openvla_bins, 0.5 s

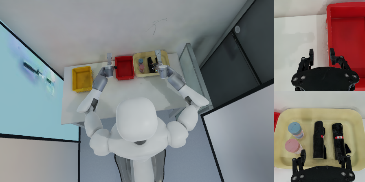R 158 -246 1236, -14 -42 89, 98 -19 6, 69. L -231 -228 1304, -6 -30 95, 99 -11 3, 35. Camera 1242, -1 -37 -93

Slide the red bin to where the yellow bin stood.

128 128 128 128 128 128 254 140 125 129 128 128 128 132
